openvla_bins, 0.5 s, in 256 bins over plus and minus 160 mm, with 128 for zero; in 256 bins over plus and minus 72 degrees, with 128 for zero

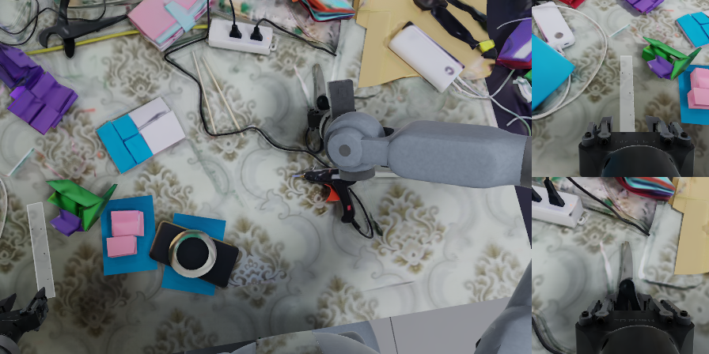R 119 -143 1191, -6 -30 95, 99 -12 2, 34. L -426 209 1034, -10 -30 95, 98 -21 4, 51. Camera 1149, 0 -20 -98

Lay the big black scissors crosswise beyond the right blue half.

127 127 127 128 127 128 29 128 128 128 128 128 128 129
